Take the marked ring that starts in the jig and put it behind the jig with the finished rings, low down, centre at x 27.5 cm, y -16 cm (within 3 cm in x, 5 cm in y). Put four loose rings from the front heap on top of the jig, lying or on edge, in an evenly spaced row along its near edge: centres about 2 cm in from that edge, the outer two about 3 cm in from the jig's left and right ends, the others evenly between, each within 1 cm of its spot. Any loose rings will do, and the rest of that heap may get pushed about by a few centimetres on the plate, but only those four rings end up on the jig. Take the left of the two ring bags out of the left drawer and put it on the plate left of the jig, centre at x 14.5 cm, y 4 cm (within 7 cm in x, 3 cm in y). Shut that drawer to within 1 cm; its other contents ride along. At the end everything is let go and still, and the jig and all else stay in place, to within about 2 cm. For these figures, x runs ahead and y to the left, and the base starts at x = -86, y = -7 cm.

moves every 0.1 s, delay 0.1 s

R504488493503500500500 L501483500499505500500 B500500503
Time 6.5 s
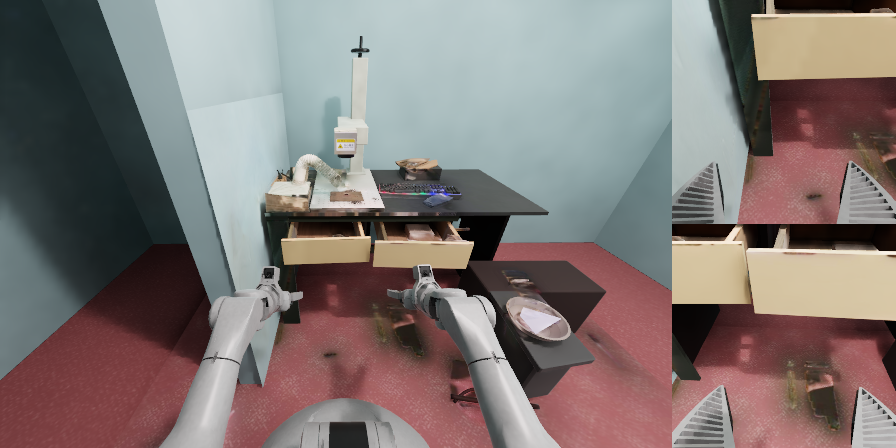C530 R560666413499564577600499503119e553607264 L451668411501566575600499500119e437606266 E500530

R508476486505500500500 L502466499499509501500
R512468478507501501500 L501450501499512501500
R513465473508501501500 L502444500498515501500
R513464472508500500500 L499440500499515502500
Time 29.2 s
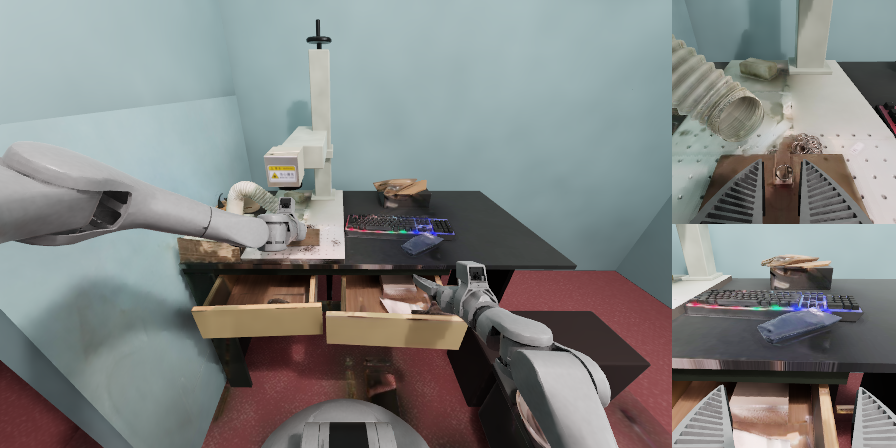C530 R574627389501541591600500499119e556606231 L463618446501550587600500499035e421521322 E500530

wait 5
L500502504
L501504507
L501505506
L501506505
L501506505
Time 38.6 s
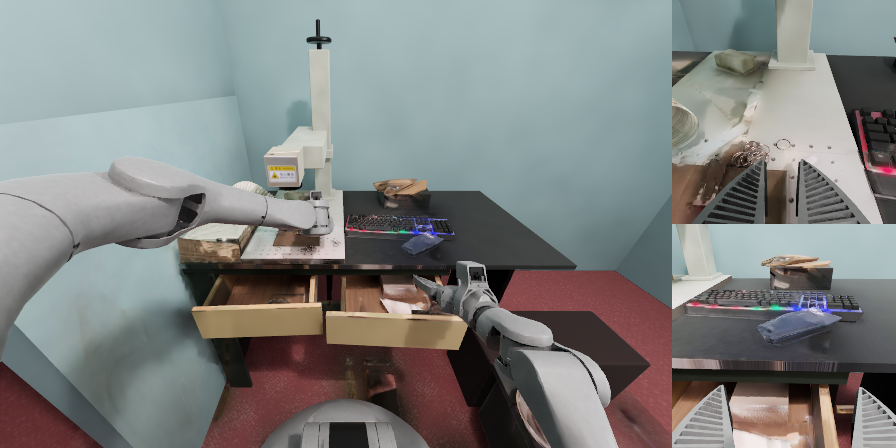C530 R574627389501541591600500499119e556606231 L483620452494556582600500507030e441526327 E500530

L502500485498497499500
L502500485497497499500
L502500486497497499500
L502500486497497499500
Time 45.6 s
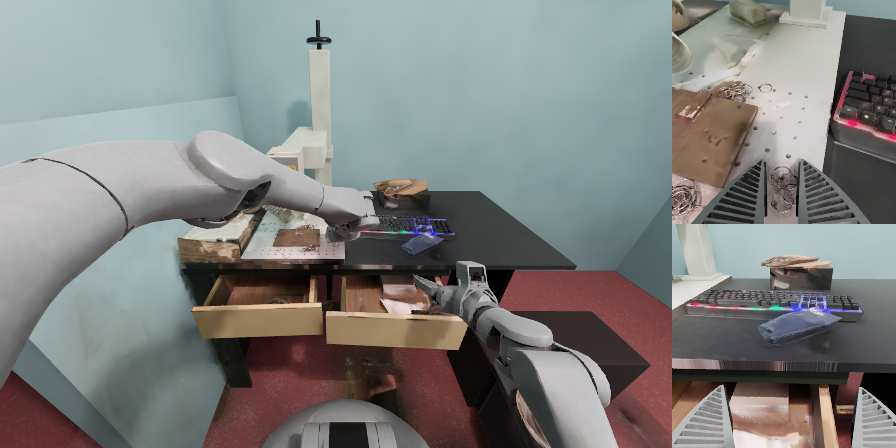C530 R574627389501541591600500499119e556606231 L497626439480569569596500528019e468520324 E500530

L501502501500500500490
L501501500500500500492
L500500500 B500500500
hold
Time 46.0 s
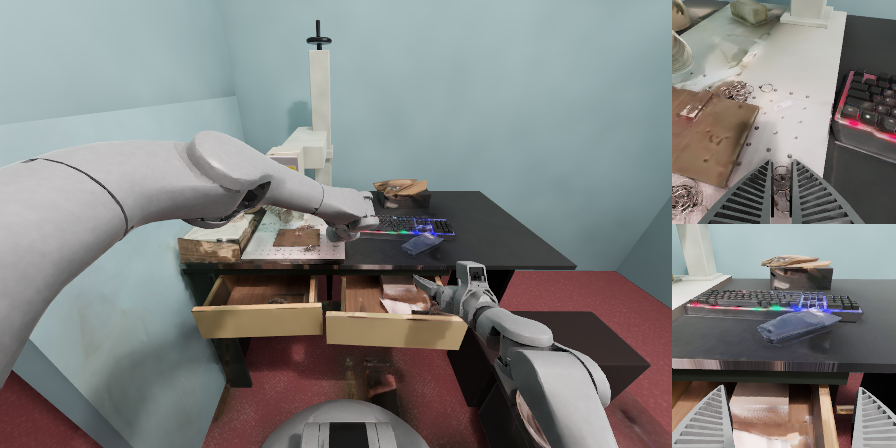C530 R574627389501541591600500499119e556606231 L497626439481569569596500528017e468520324 E500530

L500500500500500500514
hold
L500500500500500500496
L498500500500500500490
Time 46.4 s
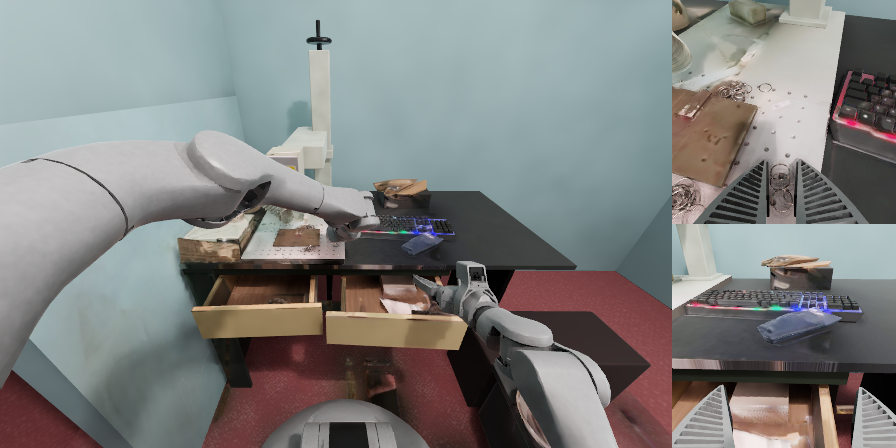C530 R574627389501541591600500499119e556606231 L497626439481570569596499527023e467520324 E500530

L499500500500500500493
L502494497500500500515
L503487493500500500515
L502483493501500500509
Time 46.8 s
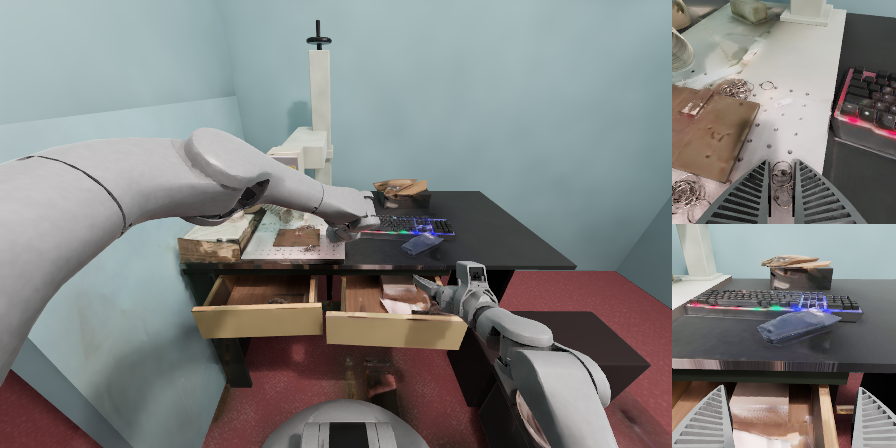C530 R574627389501541591600500499119e556606231 L497625436481570569596500527030e467518324 E500530

L502483494
L501489498
L500494501
L500497501
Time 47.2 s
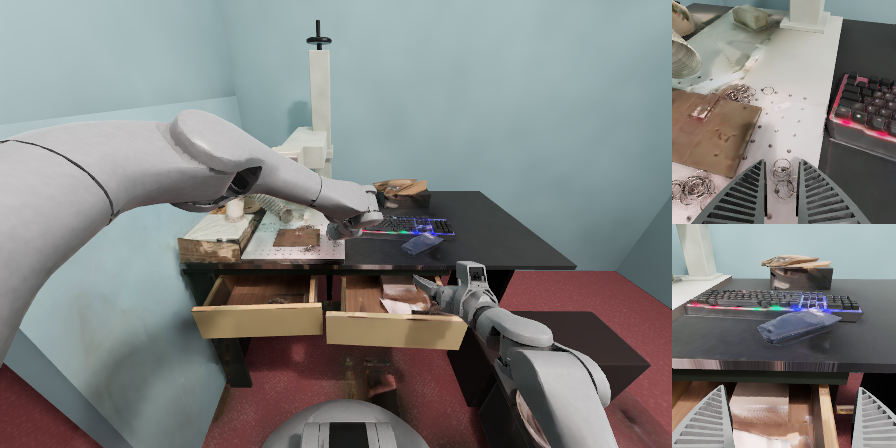C530 R574627389501541591600500499119e556606231 L498621435481570569596500527031e465514324 E500530

L500498501
L500498502
L500498502
hold
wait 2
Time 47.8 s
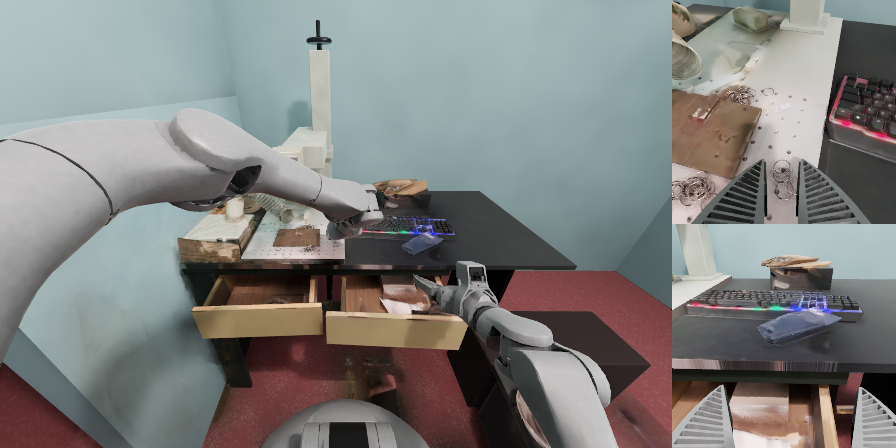C530 R574627389501541591600500499119e556606231 L498620435481569569596500527031e465514324 E500530

hold
L499504504
L498507507
L499510505
L499510504
L499510504
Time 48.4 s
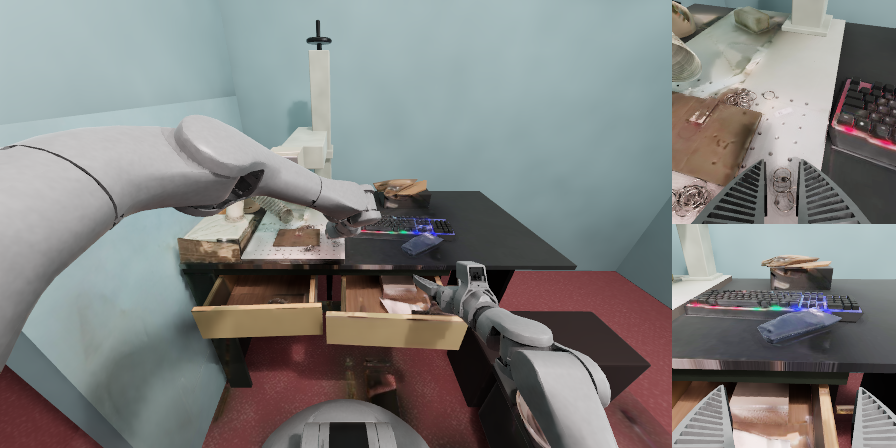C530 R574627389501541591600500499119e556606231 L497622438480569570596499528031e466516324 E500530

L499510504
L500507502
L500507501
L500507502
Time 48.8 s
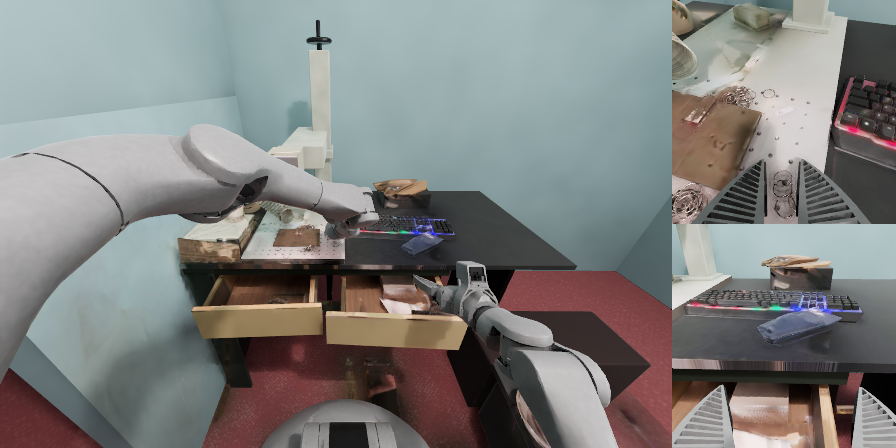C530 R574627389501541591600500499119e556606231 L496624439480569569596499528031e467519324 E500530

L500507501
L501506500
L501505499
L501505499
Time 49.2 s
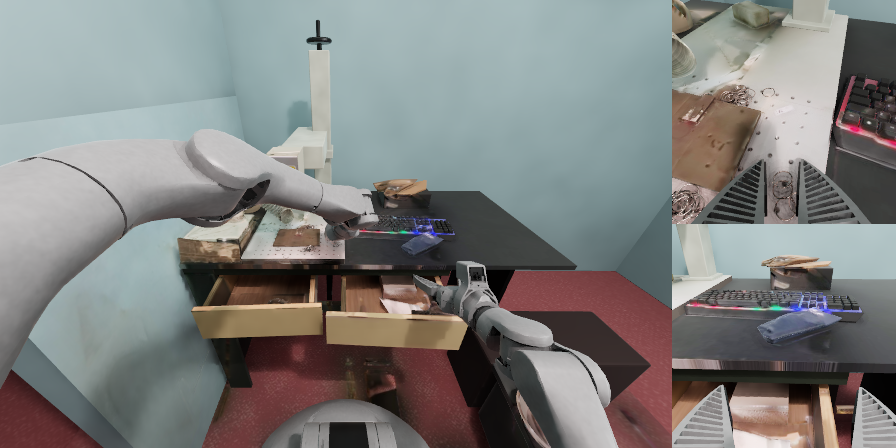C530 R574627389501541591600500499119e556606231 L496625440480569569596499528031e467520324 E500530

L501504499499501501478
L501503500499501501478
L501503500500501501490
L501504498
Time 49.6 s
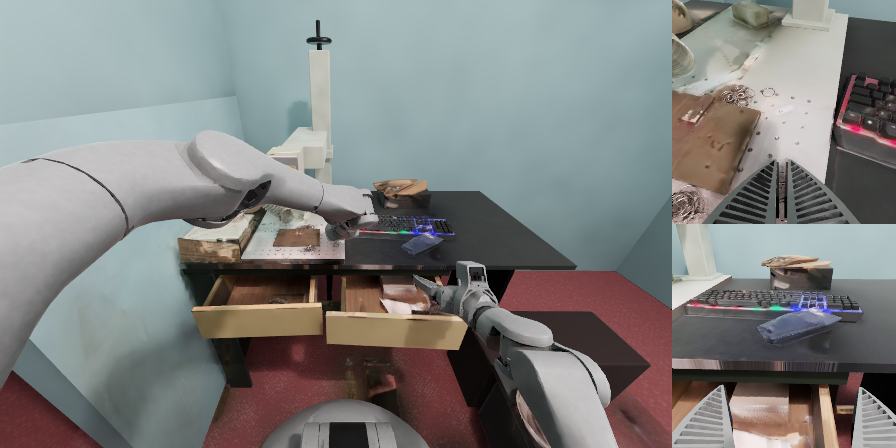C530 R574627389501541591600500499119e556606231 L496625440480569569596500528007e468520324 E500530

L501503499
L500502499
L500492499
L500481499
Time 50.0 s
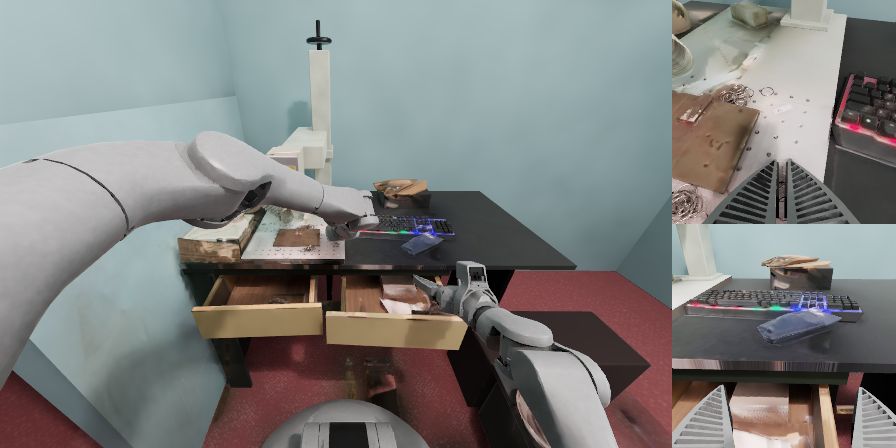C530 R574627389501541591600500499119e556606231 L497625439480569570596500527007e467519324 E500530

L499484501
L499493502
hold
hold
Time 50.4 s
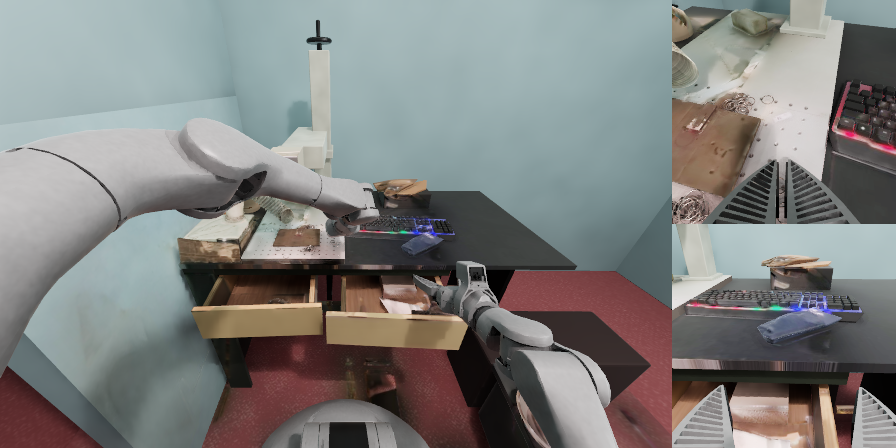C530 R574627389501541591600500499119e556606231 L497621439480569570596500527007e466517324 E500530

hold
L499500500499500500527
L500500500500500500527
L500500501500500500515
hold
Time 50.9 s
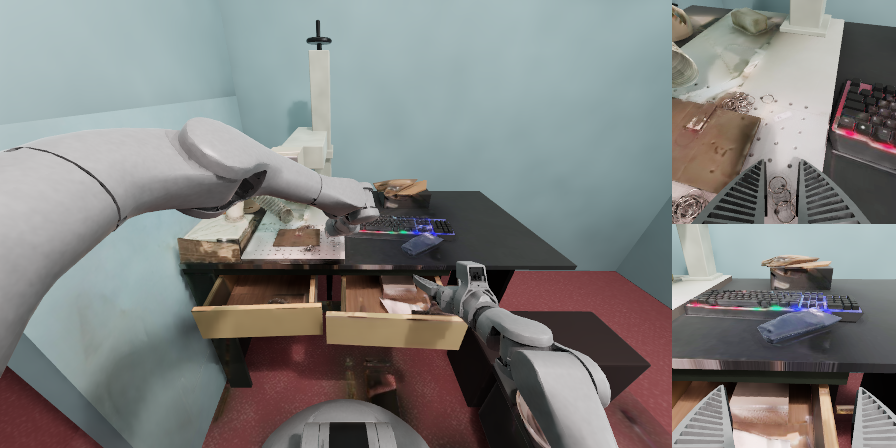C530 R574627389501541591600500499119e556606231 L496621439480569569596500527032e466516324 E500530

hold
hold
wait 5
L499502499
L499504498
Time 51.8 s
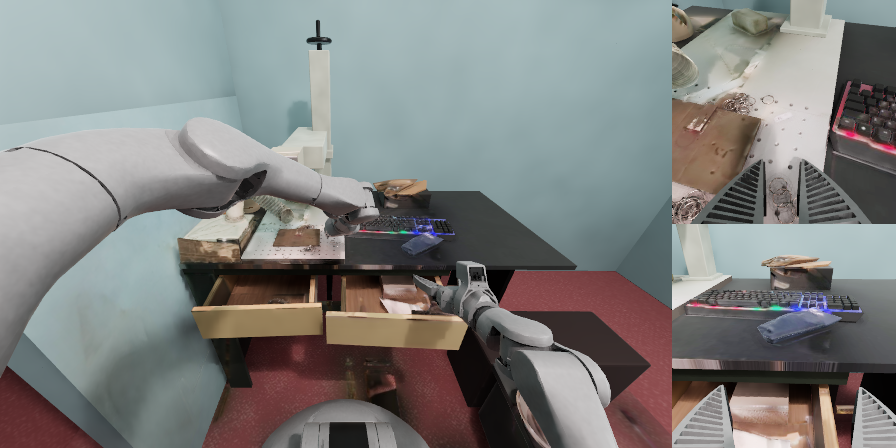C530 R574627389501541591600500499119e556606231 L496621439480570569596500527032e466516324 E500530

L498504499
L498503500
L498504500
L498505500
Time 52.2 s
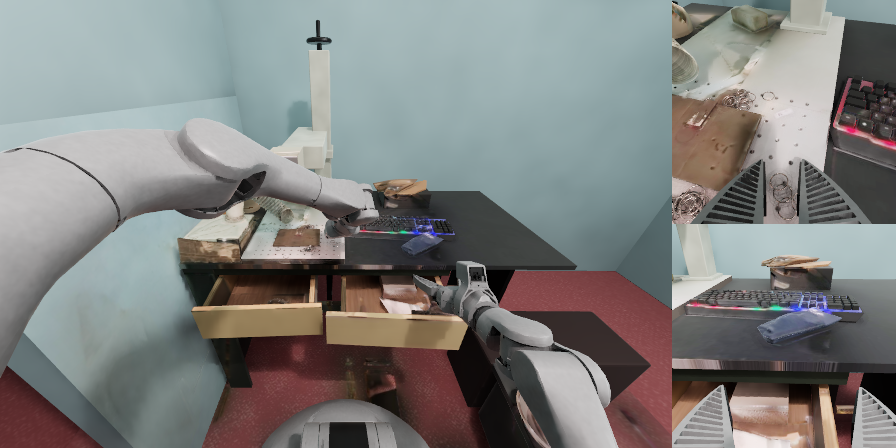C530 R574627389501541591600500499119e556606231 L496622439481570569596500527032e466517324 E500530

L498505500
L497505500
L497505500
L498505500
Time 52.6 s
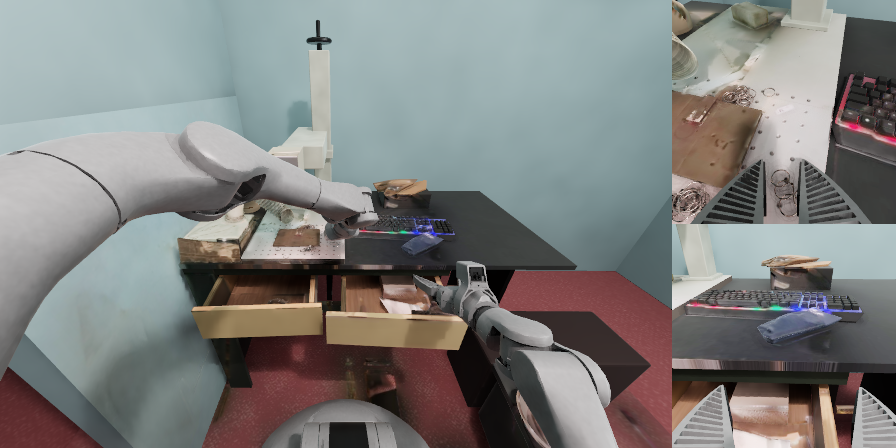C530 R574627389501541591600500499119e556606231 L496624438481570569596500527032e466518324 E500530

L499504500
L499503501
L499502501
L499502501
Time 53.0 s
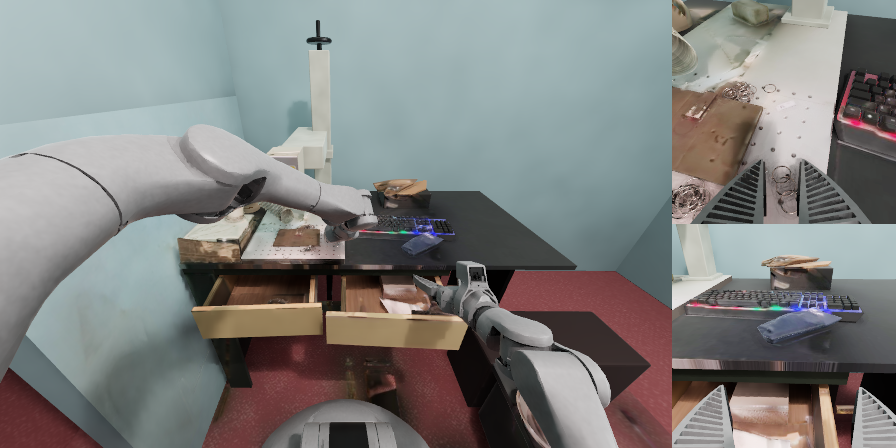C530 R574627389501541591600500499119e556606231 L496625438481570569596500527032e466518324 E500530

L499502501
L499502501
L499501502
L499501502
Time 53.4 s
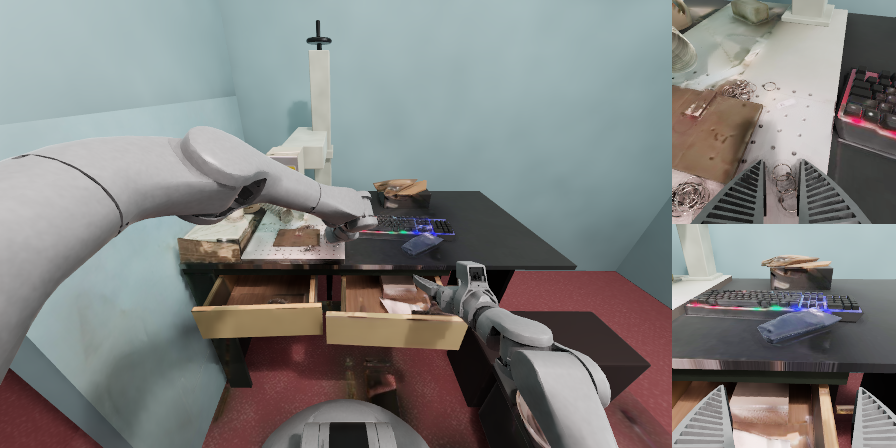C530 R574627389501541591600500499119e556606231 L496626438481570569596500527032e466519324 E500530

L499502501
L500500500
hold
hold
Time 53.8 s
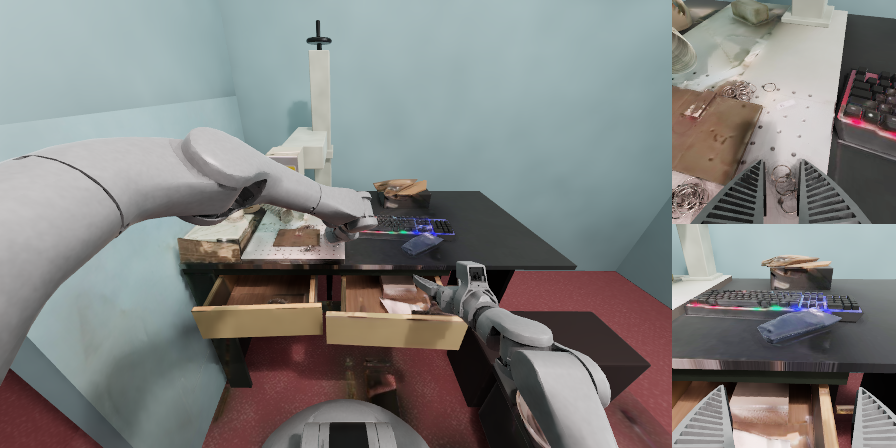C530 R574627389501541591600500499119e556606231 L496626438481569569596500527033e466519324 E500530

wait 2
L499501500
L499502500
L500502500
L500502501500500500476
L499502501500500500476
L499501500500500500490
L499501500500500500492
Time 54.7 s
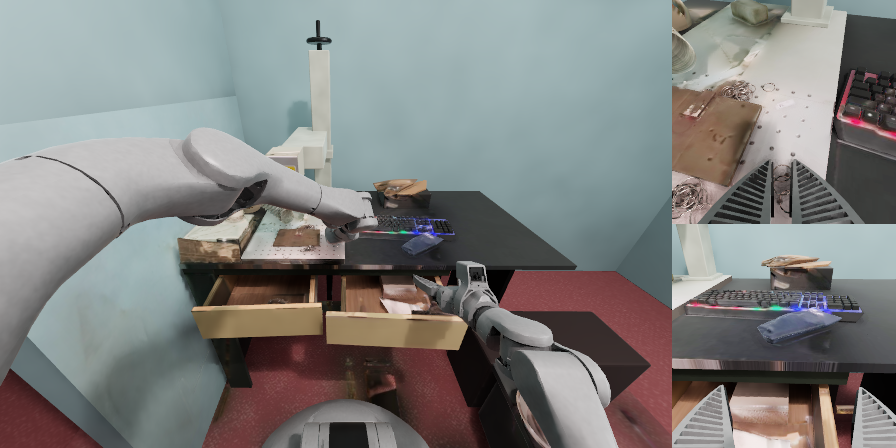C530 R574627389501541591600500499119e556606231 L496626438481569569596500527017e466519324 E500530

L499502500500500500492
L499501500500500500492
L499491500
L499480500
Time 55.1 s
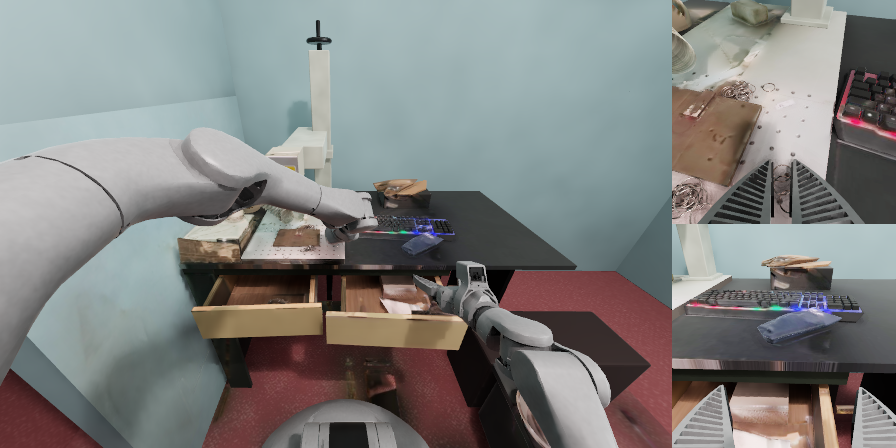C530 R574627389501541591600500499119e556606231 L496625438481569570596500527017e466518324 E500530

L500484501
L500493501
hold
hold
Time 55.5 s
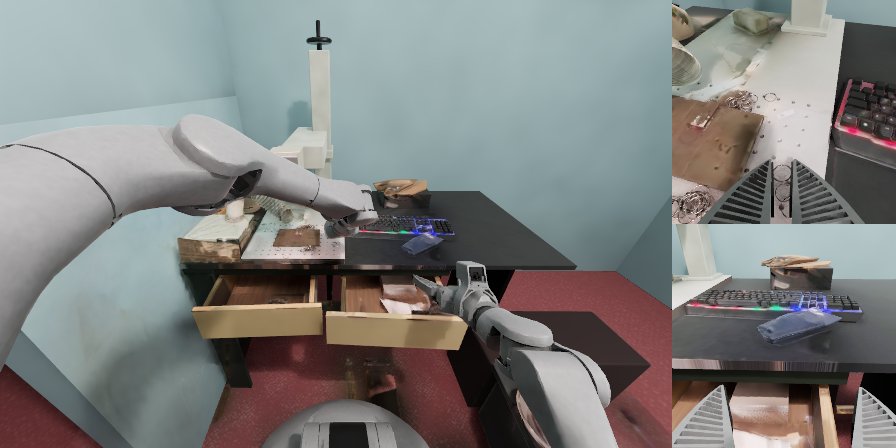C530 R574627389501541591600500499119e556606231 L496621438481569570596500527017e464515325 E500530

hold
L497498497499502500490
L493495494499504500490
L489492494500505500490
L487491495501505499490
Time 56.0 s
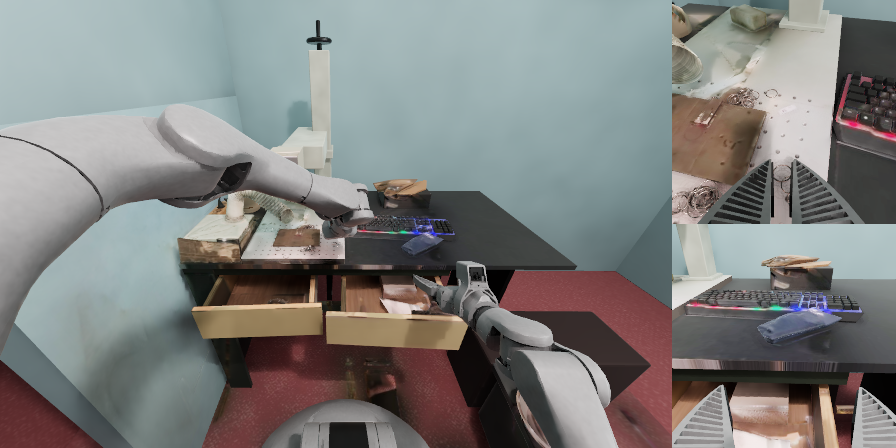C530 R574627389501541591600500499119e556606231 L494621435484570569598501522017e459512325 E500530

L488491496501504499490
L487493498501505500490
L486494500500506500490
L485495500500506500490e483485497
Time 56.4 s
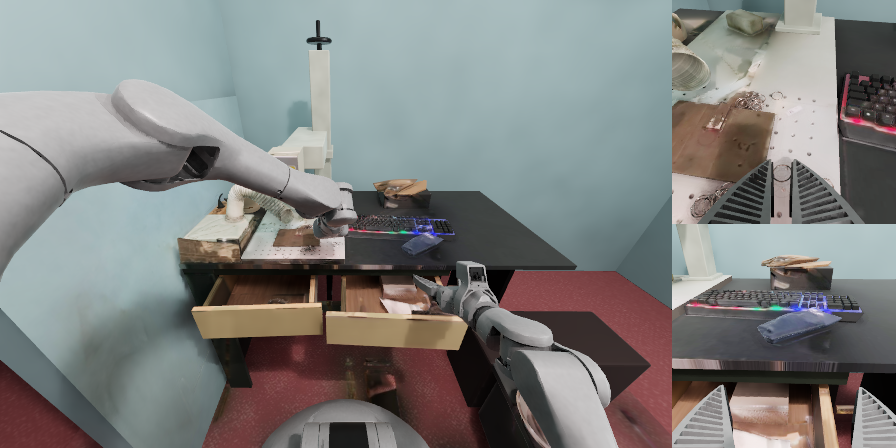C530 R574627389501541591600500499119e556606231 L489618433490570570599500515017e451506324 E500530

L485496500500506500490e484486496
L487494500501507499490
L490496500501504500490
L490500503500503500490
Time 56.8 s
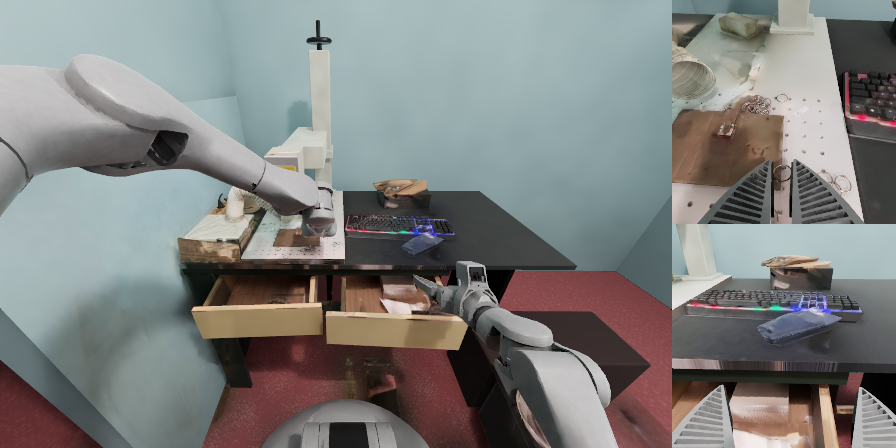C530 R574627389501541591600500499119e556606231 L484617433495570571600500507017e444502323 E500530

L491504507500505500490
L488505508500505500490
L489504507500504500490
L489503507500504500490
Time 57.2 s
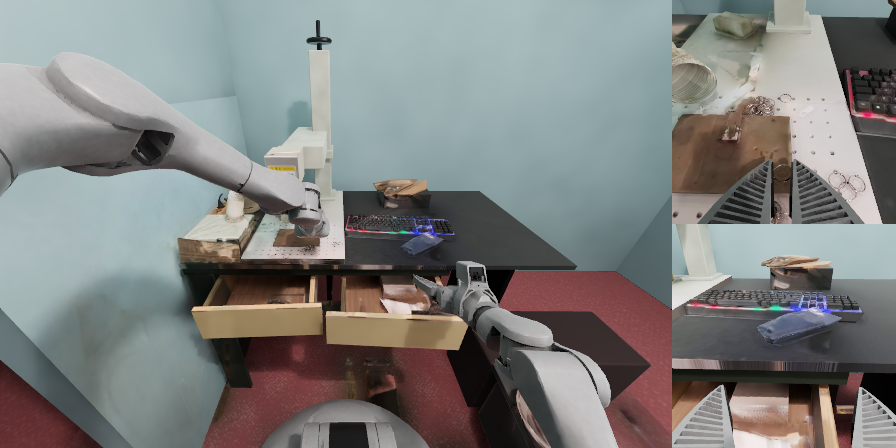C530 R574627389501541591600500499119e556606231 L480619435500570571600499500017e441502323 E500530

L491503506500503500490
L494505504
L497507503500501500490
L498509501
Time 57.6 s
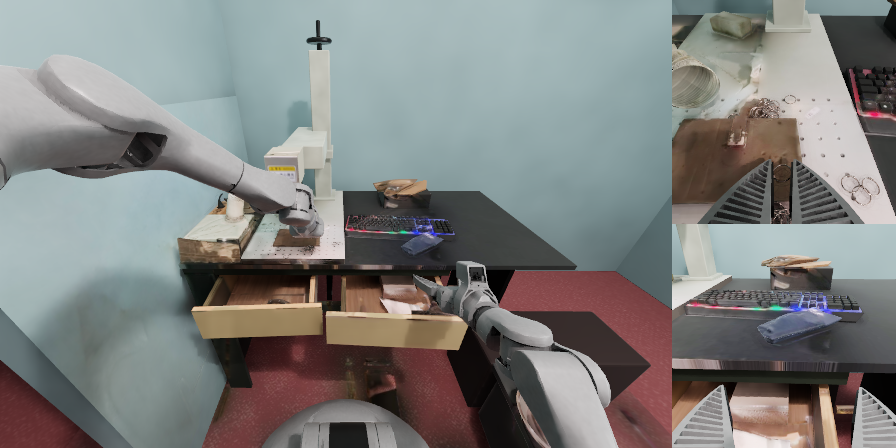C530 R574627389501541591600500499119e556606231 L478621436502570571600499497017e439503323 E500530

L498508501
L499507501500501500508
L500506501
L500505501
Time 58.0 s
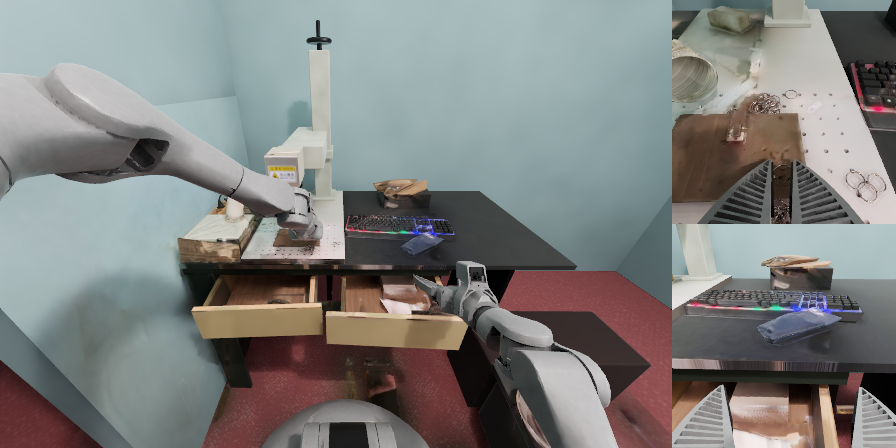C530 R574627389501541591600500499119e556606231 L478623436503571571600499497017e439505324 E500530

L499503502501500500514
L500501502501500500509
hold
hold
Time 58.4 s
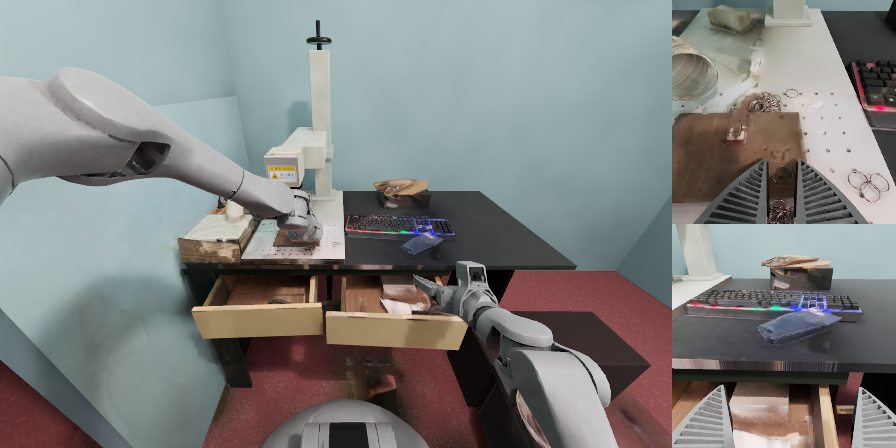C530 R574627389501541591600500499119e556606231 L477624437503570571600499497026e439504324 E500530

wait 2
L500492498
L499484495
L498486498
L499494500
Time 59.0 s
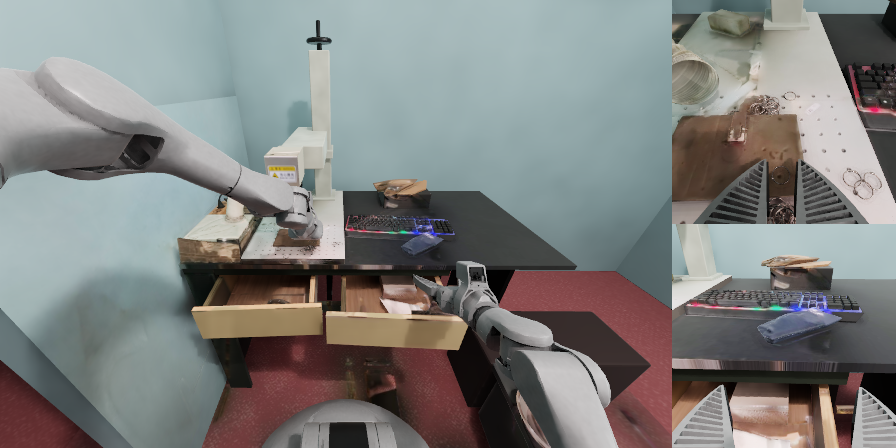C530 R574627389501541591600500499119e556606231 L478620436503570572600499496026e438503323 E500530

hold
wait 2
L500498494500502501506
L500495490500504502506
L499492491500504502500
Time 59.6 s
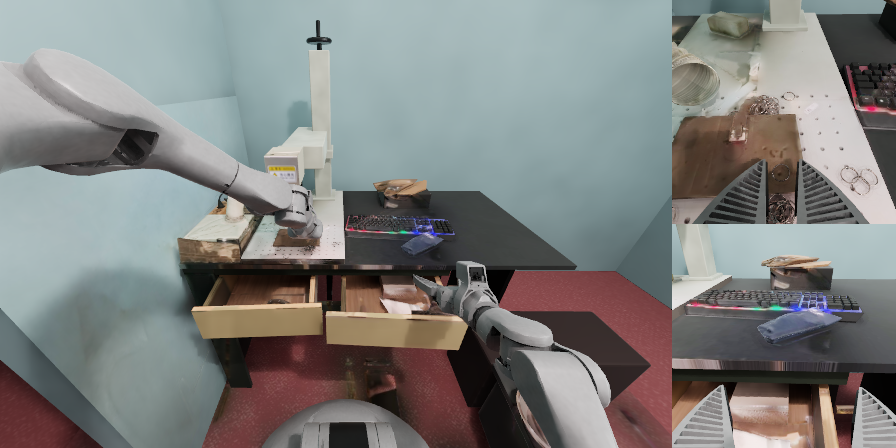C530 R574627389501541591600500499119e556606231 L477620433504570571600501494030e437501322 E500530

L500493494500503501500
L500496494500503501500
L500498493501504501500
L501499492501504501500
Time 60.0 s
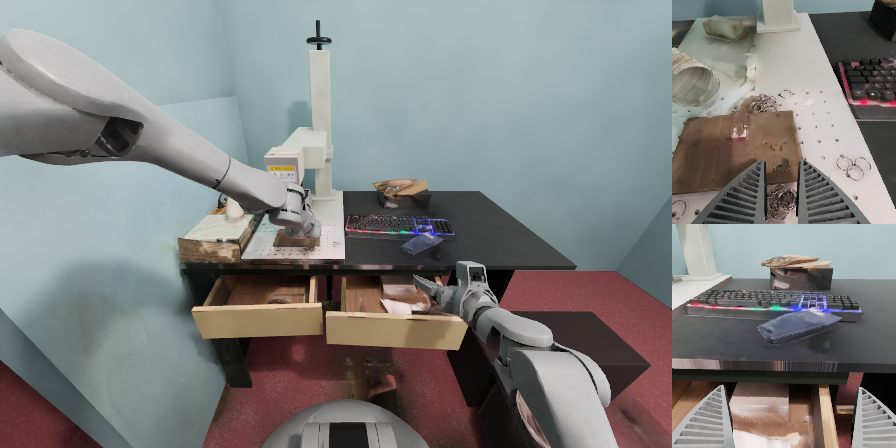C530 R574627389501541591600500499119e556606231 L477618430506570571599503489031e435498321 E500530

L501498494
L501497495500502501500
L500498496500503501500
L500499496e493499498
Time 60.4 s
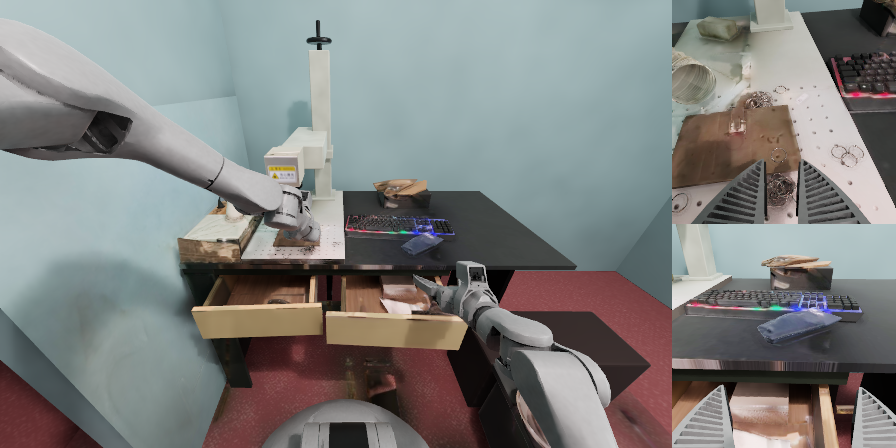C530 R574627389501541591600500499119e556606231 L478617427508570571599504486031e433496320 E500530

L500499496501502501500
L500500495
L499500497
L499499499500502500500
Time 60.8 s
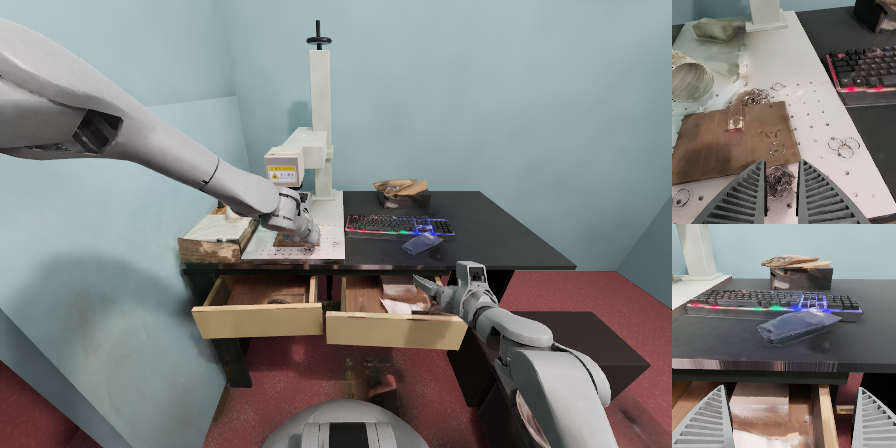C530 R574627389501541591600500499119e556606231 L478618425508570571599505484031e431496319 E500530

L500500498
L500501496500502501500
L500501496
L500501497501502501500
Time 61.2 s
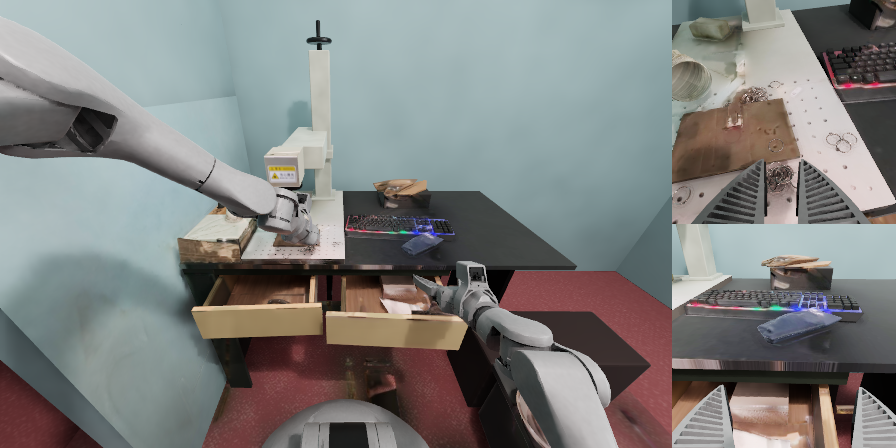C530 R574627389501541591600500499119e556606231 L478618423510570571598505481031e431496319 E500530

L500501497
L500501497500502500500
hold
hold
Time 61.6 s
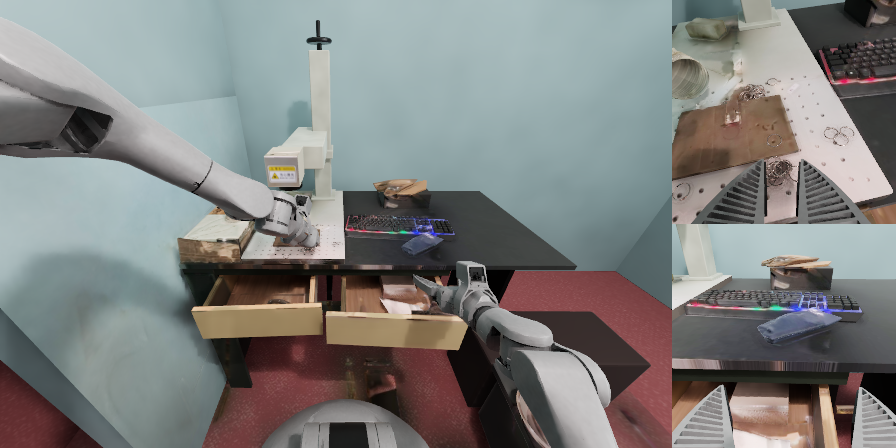C530 R574627389501541591600500499119e556606231 L478618422511570571598506479031e430495319 E500530

hold
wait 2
L501504502
L501508505
L501510507
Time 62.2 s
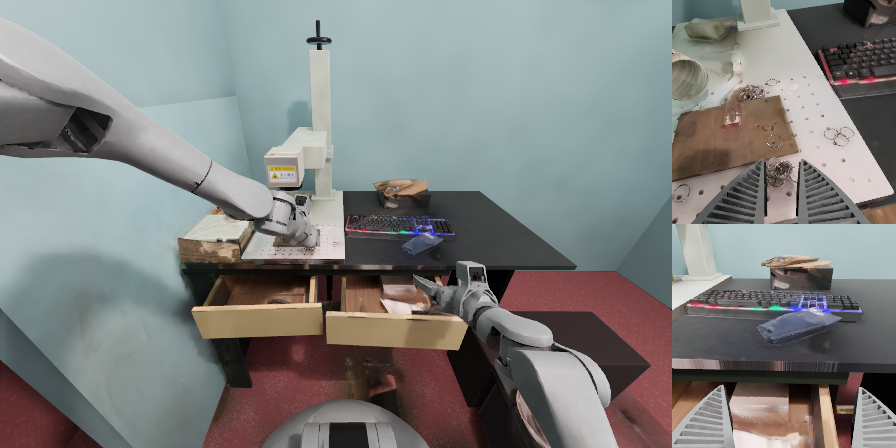C530 R574627389501541591600500499119e556606231 L478619423511570571598506479031e430496319 E500530

L502506505
L503506504
L503507505
L502507504
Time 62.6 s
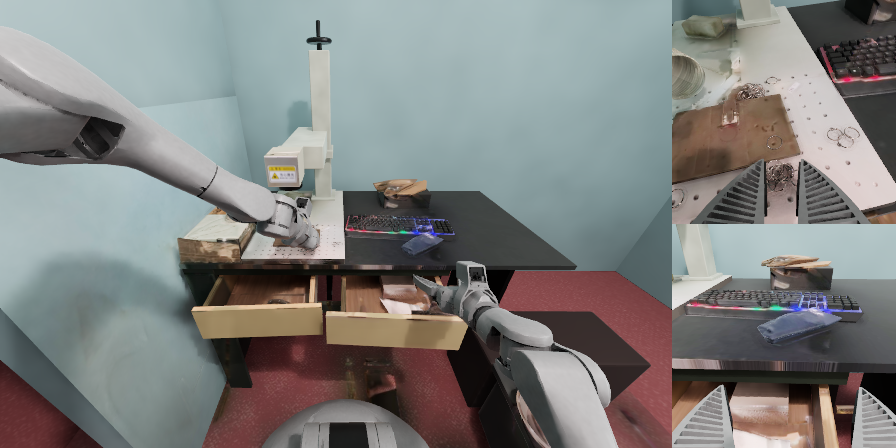C530 R574627389501541591600500499119e556606231 L478622425511570571598506479031e432498320 E500530

L502506503
L502505502
L502504502
L502503501
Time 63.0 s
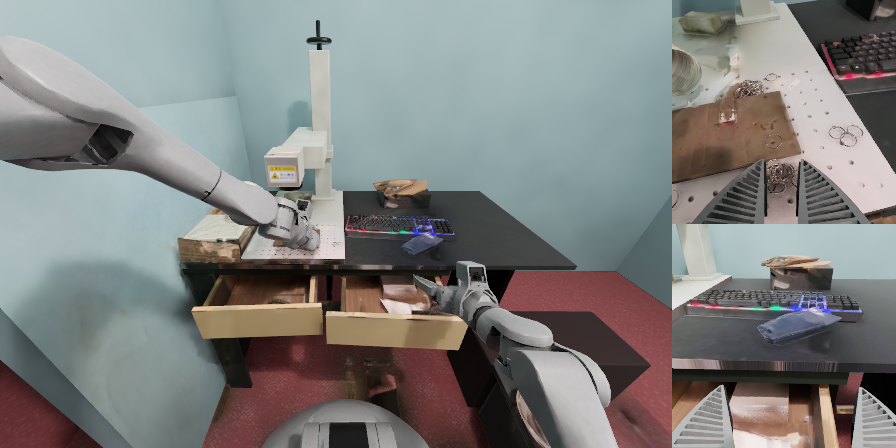C530 R574627389501541591600500499119e556606231 L478624426511570571598506479031e433500321 E500530

L502501501
L502500501
L502500502501500500478
L502500502501500500478
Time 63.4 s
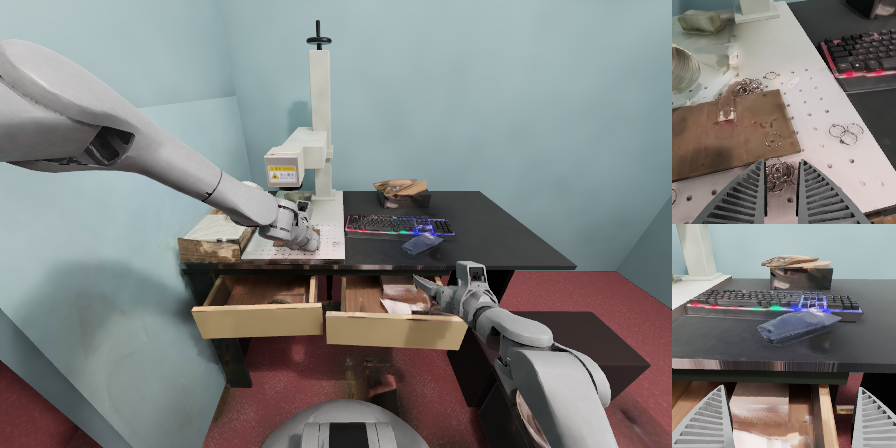C530 R574627389501541591600500499119e556606231 L478624426511570571597506479019e433500321 E500530

L501500501501500500490
L500500501500500500492
L500500500500500500492
L500501500500500500492
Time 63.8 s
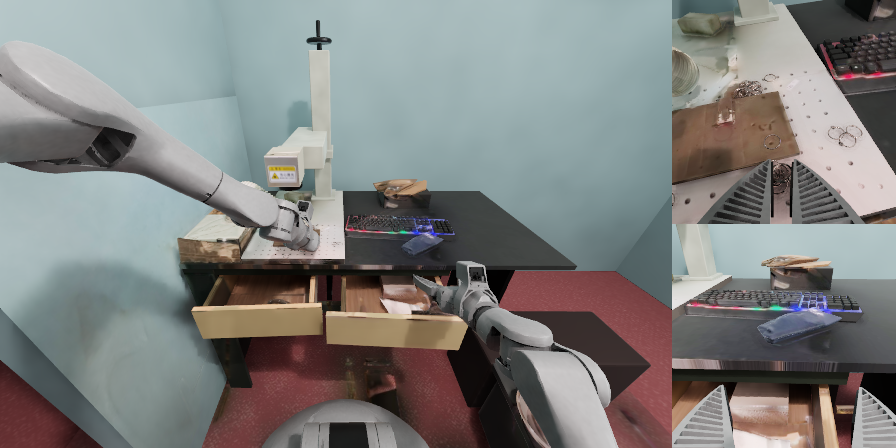C530 R574627389501541591600500499119e556606231 L478624426511570571597507479017e433500321 E500530

L500490500
L500479500
L499483501
L499493501
hold
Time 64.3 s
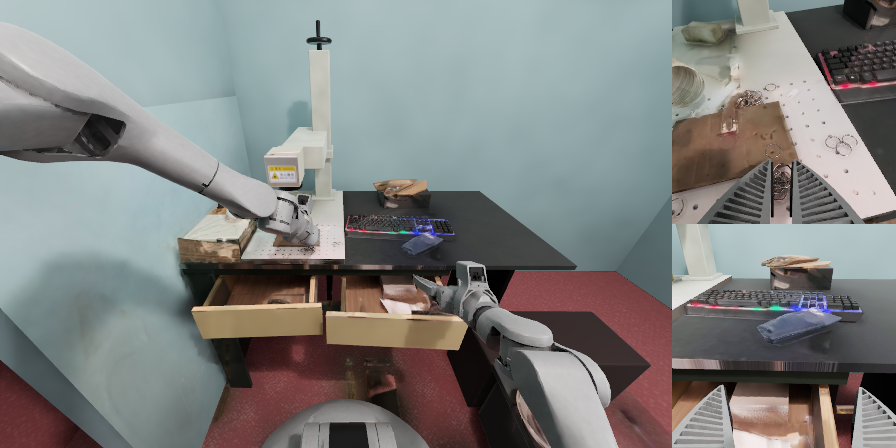C530 R574627389501541591600500499119e556606231 L479619426511569571597506478017e432497320 E500530

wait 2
L495499504
L491498508499499499490
L489497511500499498490
L489496511
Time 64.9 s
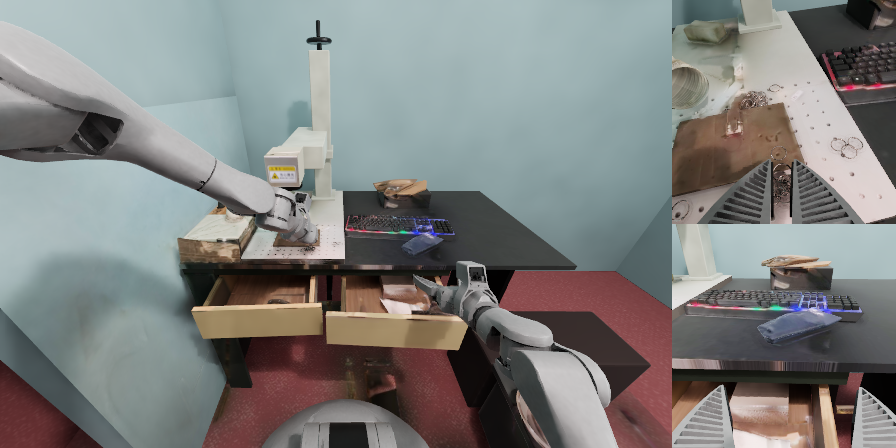C530 R574627389501541591600500499119e556606231 L476618428512570571598505479017e431497319 E500530

L488497510500500499490
L488500510499501498490
L488504511
L488506510500500499490
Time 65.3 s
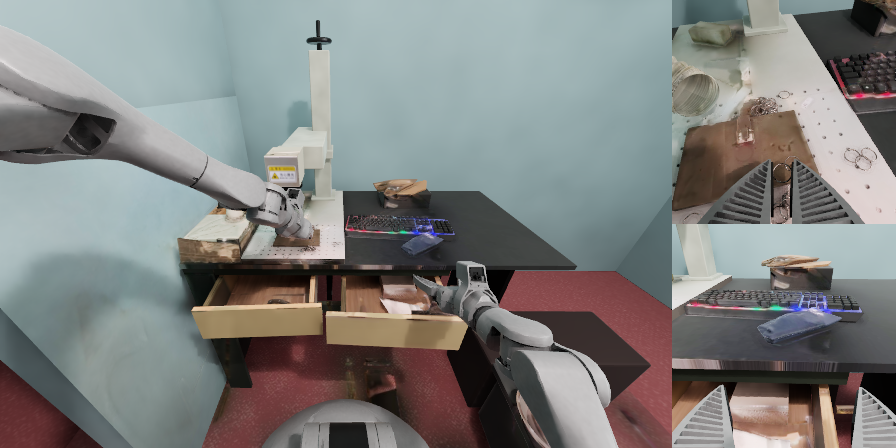C530 R574627389501541591600500499119e556606231 L472617433514570570598502479017e429498319 E500530

L490507508
L491507507500500499490
L492506506
L494508504
